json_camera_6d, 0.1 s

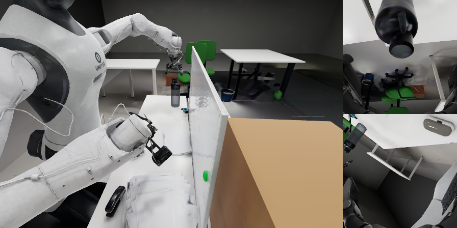R -110 105 689, 3 20 98, -73 68 -11, 120. L 23 -312 1309, 2 80 60, -99 -8 15, 120. Camera 646, 0 -87 -49
{"right": {"position": [-0.110, 0.105, 0.689], "rotation": [0.688, 0.707, -0.165, -0.725, 0.679, -0.115], "gripper": 0.120}, "left": {"position": [0.023, -0.312, 1.309], "rotation": [-0.170, 0.594, -0.786, -0.985, -0.083, 0.151], "gripper": 0.120}}

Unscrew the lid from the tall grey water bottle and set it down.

{"right": {"position": [-0.111, 0.104, 0.694], "rotation": [0.679, 0.718, -0.153, -0.734, 0.669, -0.119], "gripper": 0.120}, "left": {"position": [0.026, -0.316, 1.315], "rotation": [-0.172, 0.597, -0.784, -0.985, -0.085, 0.152], "gripper": 0.120}}
